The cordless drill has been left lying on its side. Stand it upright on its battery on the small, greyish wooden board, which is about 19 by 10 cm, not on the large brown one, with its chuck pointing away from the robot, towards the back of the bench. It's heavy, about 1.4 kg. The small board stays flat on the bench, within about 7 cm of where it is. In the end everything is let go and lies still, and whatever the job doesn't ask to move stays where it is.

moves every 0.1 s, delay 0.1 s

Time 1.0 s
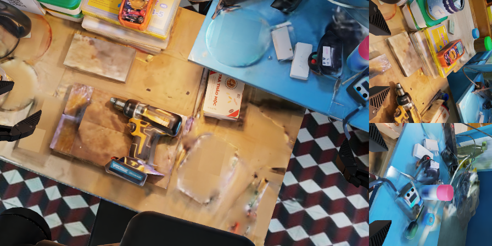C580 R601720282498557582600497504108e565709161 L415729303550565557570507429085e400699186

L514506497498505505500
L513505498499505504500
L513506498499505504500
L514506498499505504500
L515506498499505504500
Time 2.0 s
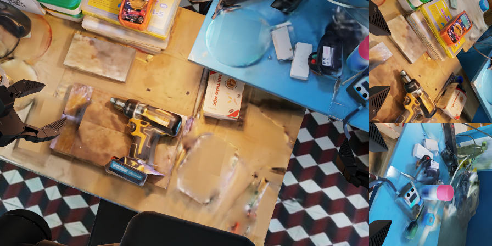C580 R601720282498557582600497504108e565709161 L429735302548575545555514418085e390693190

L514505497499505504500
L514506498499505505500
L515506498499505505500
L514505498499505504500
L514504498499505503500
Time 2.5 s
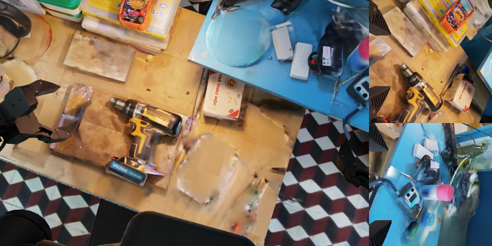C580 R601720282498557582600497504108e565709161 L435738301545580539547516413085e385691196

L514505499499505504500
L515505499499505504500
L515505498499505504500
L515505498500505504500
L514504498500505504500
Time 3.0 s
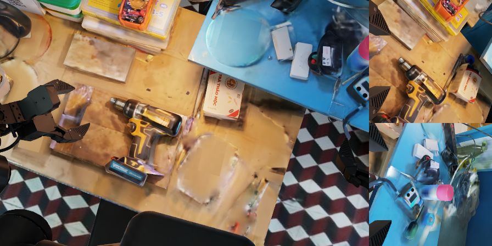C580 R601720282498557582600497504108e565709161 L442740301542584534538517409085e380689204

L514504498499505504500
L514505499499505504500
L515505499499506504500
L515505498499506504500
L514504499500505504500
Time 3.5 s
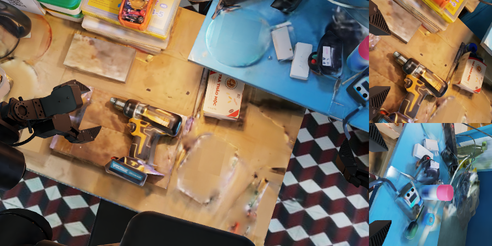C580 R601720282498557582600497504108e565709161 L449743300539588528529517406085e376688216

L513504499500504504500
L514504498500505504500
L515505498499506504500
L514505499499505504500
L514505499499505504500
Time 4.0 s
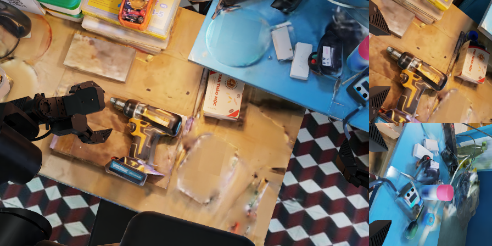C580 R601720282498557582600497504108e565709161 L456746299534591524519518403085e375686229

L514505498499505504500
L513505499500505504500
L513505500500505504500
L513505500499505504500
L513505499499505505500
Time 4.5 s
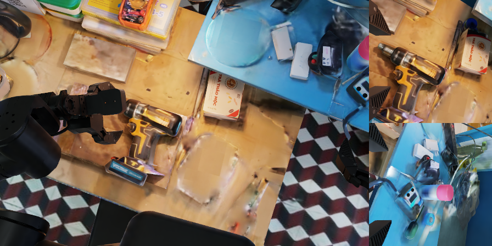C580 R601720282498557582600497504108e565709161 L462748298529594519509517402085e378686243

L513505499499505505500
L514506499499505504500
L513505500500504504500
L513505499499505504500
L513505498499505504500
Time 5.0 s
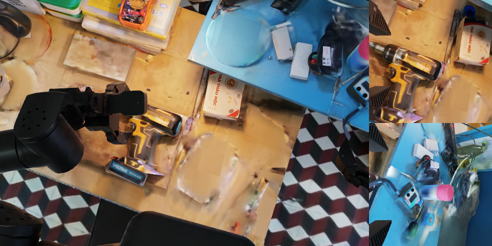C580 R601720282498557582600497504108e565709161 L469751298523596515500515401085e384687256

L513506499500505504500e518505518
L514506498499505504500
L513507498498505505500
L512505500499505505500
L512505500500505504500
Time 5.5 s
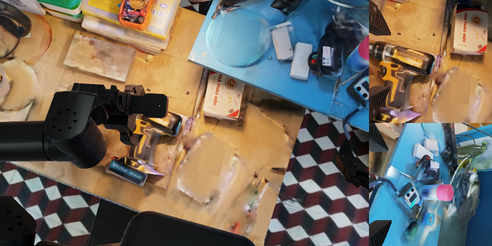C580 R601720282498557582600497504108e565709161 L476754297517598511490513401085e393688266

L512505500500505504500e519503514
L512506499499504505500
L512507498499504505500
L512505500500505504500
L511505500499504504500
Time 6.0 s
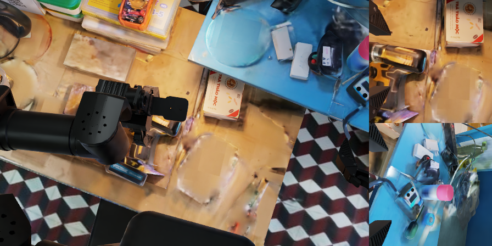C580 R601720282498557582600497504108e565709161 L482756297511599508481510402085e402688274

L506503500499503503500
L506503501500502502500
L507504500500503503500e512505502
L508504499500503503500e514506503
L506506498499503503500
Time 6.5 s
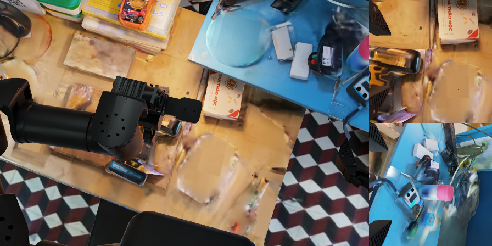C580 R601720282498557582600497504108e565709161 L487757297506600507475508404085e409689278

L506503500499502503500
L506502501500502502500
L505502500500502502500
L504503500
L504502501500502501500
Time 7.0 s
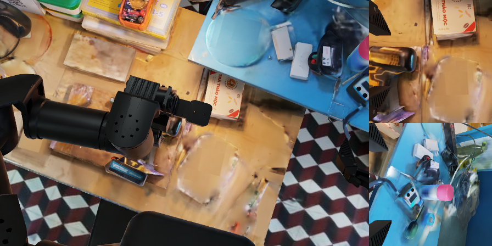C580 R601720282498557582600497504108e565709161 L490759296503600505471506404085e414689281

L503502500
L502501500500501502500
L502502499
L504502501500501501500e506502500
L504502500500502501500
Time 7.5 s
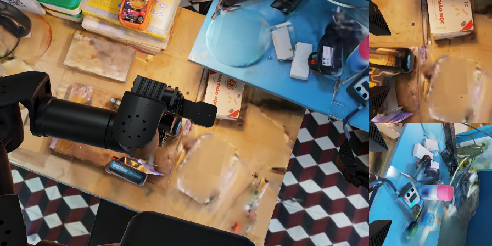C580 R601720282498557582600497504108e565709161 L491760296501600505469505405085e417688282

L503502499499502502500
L503502500
L504502501500501501500
L503502499500502501500
L503502499500502502500
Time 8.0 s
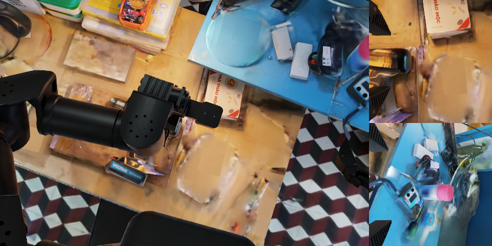C580 R601720282498557582600497504108e565709161 L493761296499600504466504406085e419689283

L502501500
hold
hold
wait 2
L500507500
L501512500
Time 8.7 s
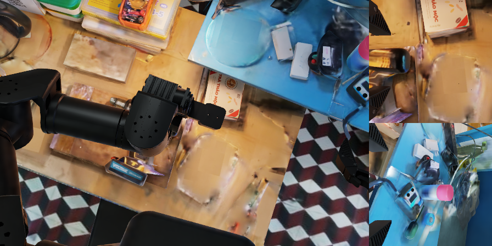C580 R601720282498557582600497504108e565709161 L494761296497600504465503406085e421689283

L501512499
L501512500500500499500
L501514500
L500515499
L501514500
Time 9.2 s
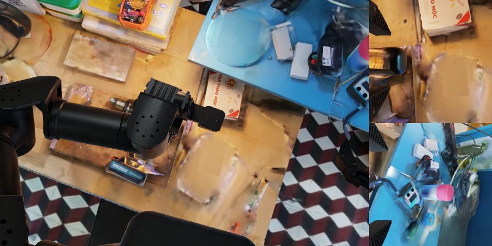C580 R601720282498557582600497504108e565709161 L495768296498600505465504407085e421692281

L501512500500500499500
L501511500e497511489
L500510500e498511489
L499510498
L500508499
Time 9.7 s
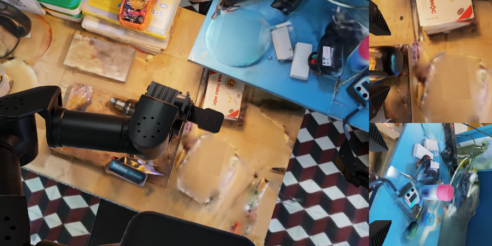C580 R601720282498557582600497504108e565709161 L495774296498600505464504407085e421697277

L501508500
L501507500
L500506500
L500505501
L500505500e499507493
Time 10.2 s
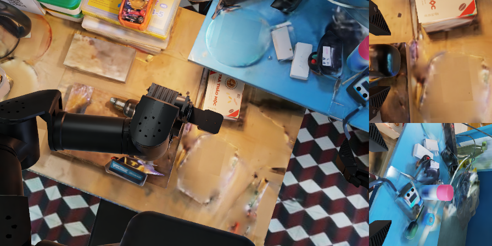C580 R601720282498557582600497504108e565709161 L495777296498600505464504407085e421698275

L501505500e499507492
L500504498
L500503500
L500503501
L500504501
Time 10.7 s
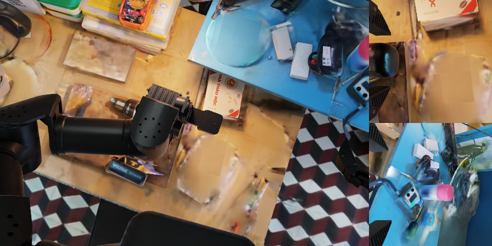C580 R601720282498557582600497504108e565709161 L495779296498600505465504407085e421700273

L501504500
L501505500
L500505500
L500504500
L500504500
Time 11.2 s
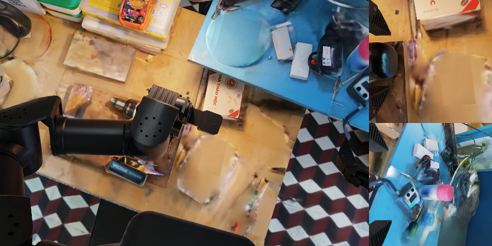C580 R601720282498557582600497504108e565709161 L495781297498600505465504407085e422701272

L501503500e499505494
L500502500e499505494
L500502499
hold
hold
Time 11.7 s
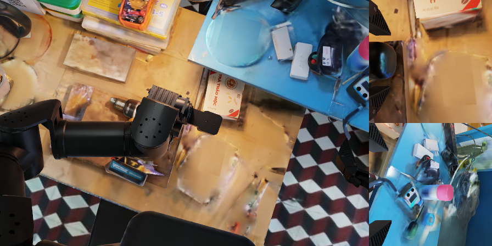C580 R601720282498557582600497504108e565709161 L495782297498600505465504407085e422703271

hold
hold
L500500500500500499460
L500500500500500499460
L500500499500500500460
L500499502501500500460
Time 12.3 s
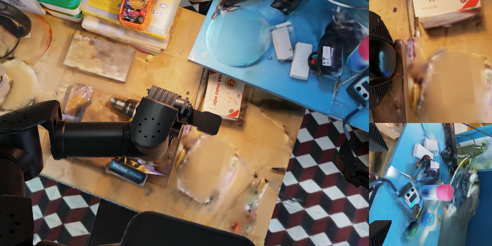C580 R601720282498557582600497504108e565709161 L495782296499600504465504407063e421703270

L500499502501500500460
L499499502501500500460
L499499502
L500499502
L500500502
L500500502
L500499502
L500499502
L500499502
L500499502
L500499502
L500500502
L500500502
L500500502
L500500502
L500497503502500500490
L501495503503501499490
L502490504505501497490
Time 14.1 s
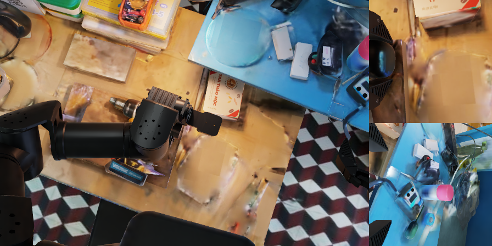C580 R601720282498557582600497504108e565709161 L495782296499600506464505407063e421703270

L503486506507501496490
L504488505506501497490
L505488505506502497490
L505484506508502496490
L505482507509502495490e491502493
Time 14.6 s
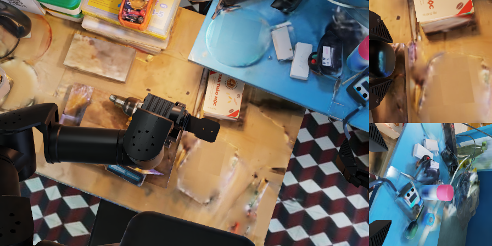C580 R601720282498557582600497504108e565709161 L495777296503599514463514408063e418702270

L506485507508502495490e492504492
L504487501506502496490
L504484501507502495490
L504483502508503495490
L504486502506502496490
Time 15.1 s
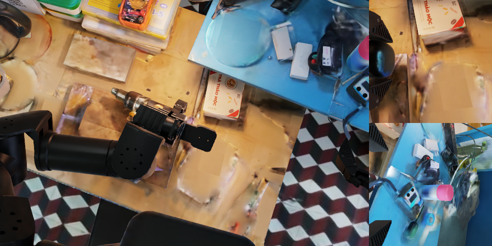C580 R601720282498557582600497504108e565709161 L497770298510596527461529413063e414703267

L504486500506502496490e491504489
L504484500508503494490e488505486
L503483498508503494490
L502487500506502496490
L503487499506503495490
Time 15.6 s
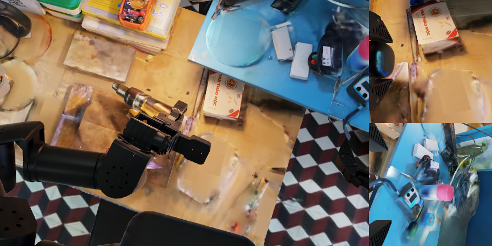C580 R601720282498557582600497504108e565709161 L497764297518591538459542419062e408703262

L503484498508503494490
L502482497508504494490e485501486
L503489498504503496490e490502488
L501487500505502495490
L501483500508502494490
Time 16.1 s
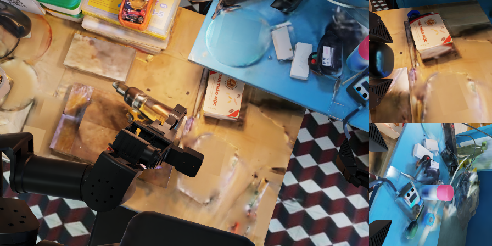C580 R601720282498557582600497504108e565709161 L497759296527585546458553426061e402703257

L500482496508503493460
L502488497505503495460
L500489496505503495460
L499485496507504494490
L499484494508504493490
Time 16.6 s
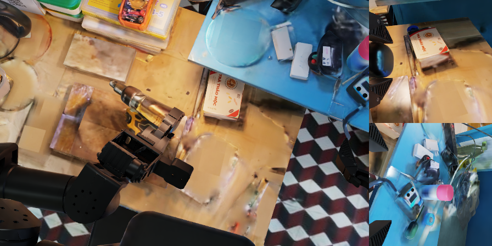C580 R601720282498557582600497504108e565709161 L496754294536576554459565436060e395700253

L498484494508504493490
L497485493507504493490
L496485494507504493490
L495485494507504492490
L494484495507505492490
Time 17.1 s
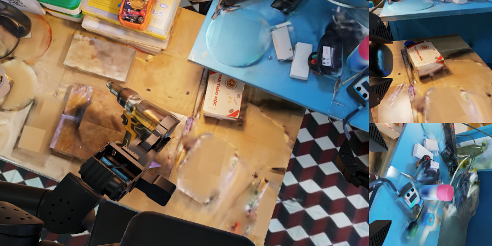C580 R601720282498557582600497504108e565709161 L494748290548564560463577448060e384692248

L494485495507505493490
L493485497507504492490
L492486497507503492490
L492487497507504493490
L491488496507504492490
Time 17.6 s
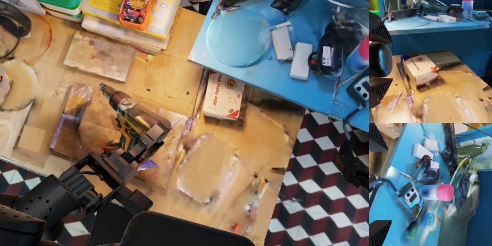C580 R601720282498557582600497504108e565709161 L490743286561550562469587460061e374679245

L489489497507504492490
L489491497507504493490
L493494500504502496490
L492496500504502496490
L489494499505504494490
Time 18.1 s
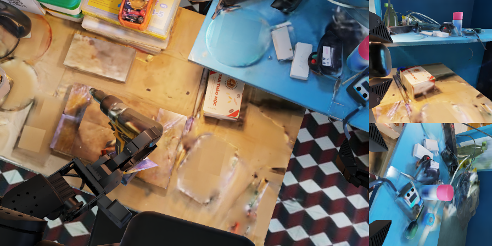C580 R601720282498557582600497504108e565709161 L486739283570536562478593471061e369668245

L487495498505504493490
L491498500503502496490
L490499499503502496490
L486499499504503495490
L484500498505504495490
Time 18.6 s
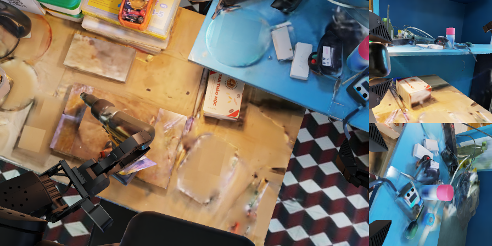C580 R601720282498557582600497504108e565709161 L481736281577523559487597479061e368661245

L487502501504502496490
L485503502503502497490
L483504501503503496490
L481505502504503496490
L483507504503502497490
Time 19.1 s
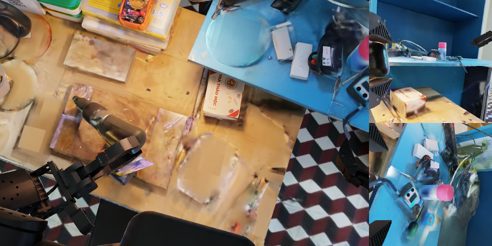C580 R601720282498557582600497504108e565709161 L476733278584508554499599487061e367658245

L482508505503501498490
L480510506503501498490
L480511506503502499490
L481512507503501500490
L482514508502500501490
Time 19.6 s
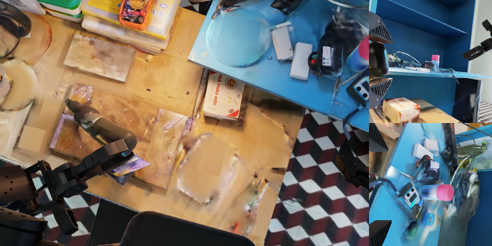C580 R601720282498557582600497504108e565709161 L471731276587495548510599492061e367659245

L483515509502500502490
L482516509502499502490
L482516510502499502490
L483517510501499503490
L483518510501499504490
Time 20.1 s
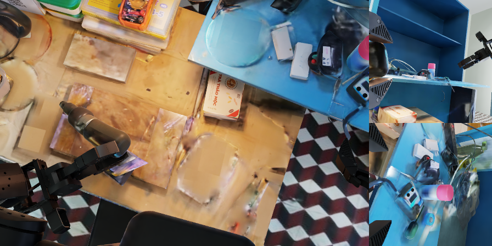C580 R601720282498557582600497504108e565709161 L468730275588486545518598494061e368661245

L483519510501499505490
L484520510501498505490
L484520511501498505490
L485520511501498506490
L485521511501498507490
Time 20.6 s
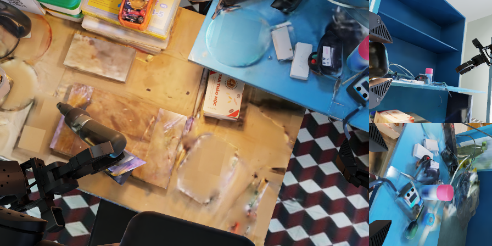C580 R601720282498557582600497504108e565709161 L466730275589481542523597495061e368662245

L484522511501497506490
L484522511501497506490
L484523511501498506490
L483524511501498506490
L485524512501498507490
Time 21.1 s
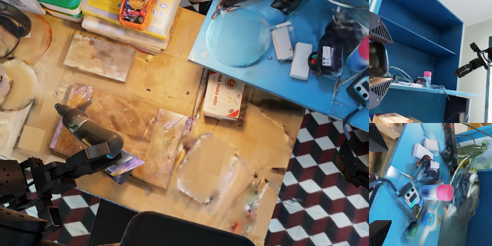C580 R601720282498557582600497504108e565709161 L464729274589478540526596496061e368663245

L486526512500497508490
L487528513500497508490
L487530513500497508490
L487530513500497508490
L487530513500497508490
L487530513500497508490
L487530513500497508490
L487530513500497508490
L487530513500497508490
L487530513500497508490
L487530513500497508490
L487530513500497508490
L487530513500497508490
L487530513500497508490
L487530513500497508490
L486530513500497508490
L487530513500497508490
L500500500500500500490
hold
L500497501
L500497502
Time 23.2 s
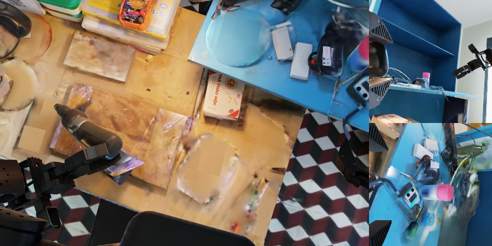C580 R601720282498557582600497504108e565709161 L464729274589477539526596496061e368664245

L500498502
L500498502
L500498502
L501498502500498500490
L502498502501497500490
L503499500502496500490
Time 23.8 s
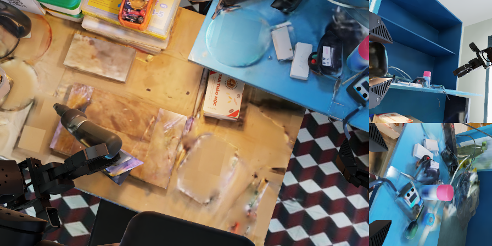C580 R601720282498557582600497504108e565709161 L463729274589478540525597497061e368663245

L505499500502494500490
L508500498503492500490
L509501496505491500490
L510501495505490501490
L511502494505491501490
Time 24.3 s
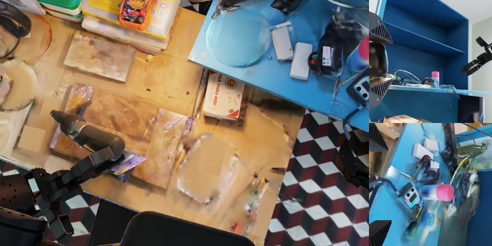C580 R601720282498557582600497504108e565709161 L466731273584477550523597507061e369667243

L511502493505492501490
L511502494505493502490
L508501496503495501490
L507501496503496500490
L508502495503496501490
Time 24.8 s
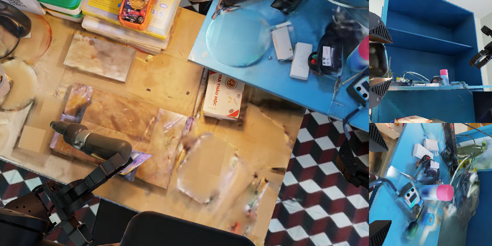C580 R601720282498557582600497504108e565709161 L470733271578476558517597518061e371675240

L508502495503496501490
L506501497502496501490
L505501496502497501490
L505501496502498501490
L505501496503498500490
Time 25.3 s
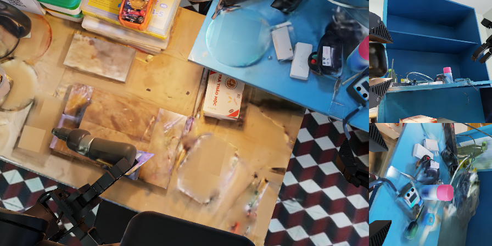C580 R601720282498557582600497504108e565709161 L473734269575475561512596524061e373680237

L505501497503498500490
L505501498502498500490
L505501498501498501490
L503500498
L502500498501499500490
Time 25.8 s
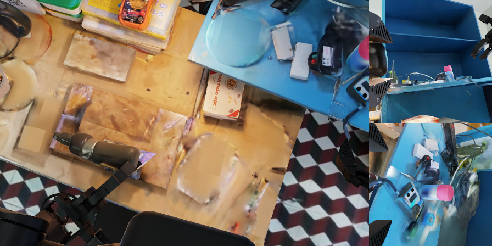C580 R601720282498557582600497504108e565709161 L475735268574475563509596528061e374684235

L503501498502499500490
L504501498502498501490
L504501498
L503501498501499500490
L503502497502499500490
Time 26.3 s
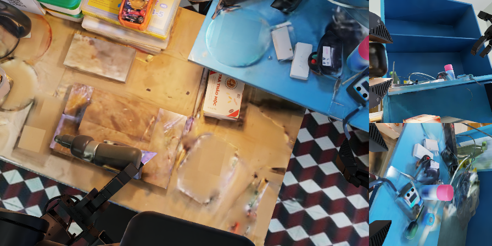C580 R601720282498557582600497504108e565709161 L476736268573474564507595530061e376686234

L503501498
L503501498501499501490
L503502498
L502501498
Le500502494
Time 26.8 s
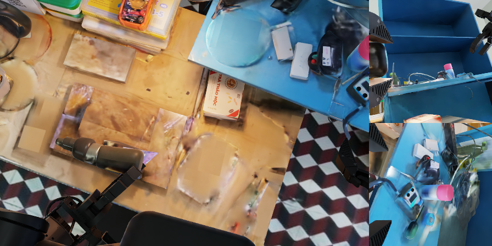C580 R601720282498557582600497504108e565709161 L477737267572473564505594533061e377688232

Le500502494
hold
hold
hold
L501500500500499500520
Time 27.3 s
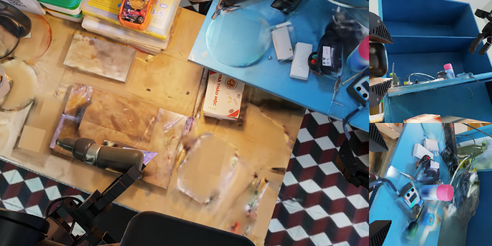C580 R601720282498557582600497504108e565709161 L478737267572473564505594533061e377689231

L501500500500499500520
L500500500500500500518
L499501501500500500509
L499501501
L499502502
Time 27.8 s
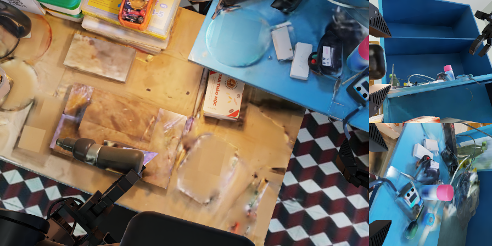C580 R601720282498557582600497504108e565709161 L478737266572472564506594534080e377689231

L499503502
L498503501
L498502501
L498503502
L499503502
L499503502
L497503497
L495504493
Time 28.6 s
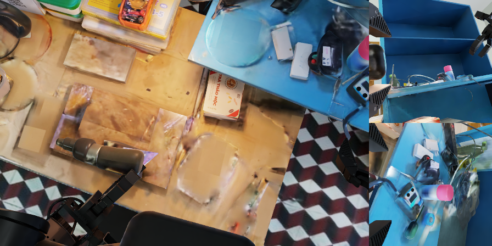C580 R601720282498557582600497504108e565709161 L478737266572472564507594534080e377689231

L493506489
L492507487498499502500
L492507487498499502500
L495505491
L492504494494500501500
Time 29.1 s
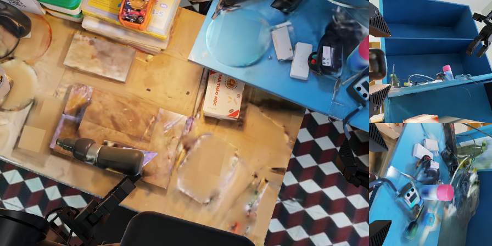C580 R601720282498557582600497504108e565709161 L476738261572473564506594533080e376688229

L488503495489500502500
L486500496485501503500
L485499500483500503500
L490499501489500502500
L492499501489500502500
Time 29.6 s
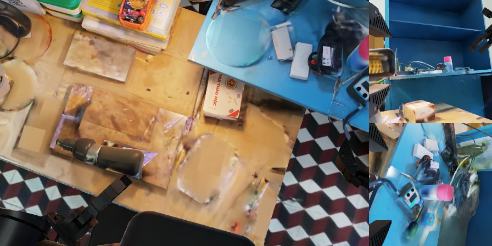C580 R601720282498557582600497504108e565709161 L470737259573488568504599514080e371678232

L488500503484500503500
L491499502489500502500
L492498503488500502500
L488499504483500503500
L492497504490501502500
